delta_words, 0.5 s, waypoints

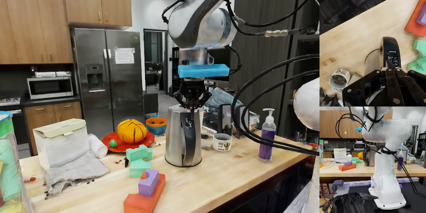R 105 194 599, 0 100 0, -100 0 -6, 0. Camera 408, -1 26 97, 100 2 0

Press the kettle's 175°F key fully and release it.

R left 5 up 13 near 20 tipaway 0
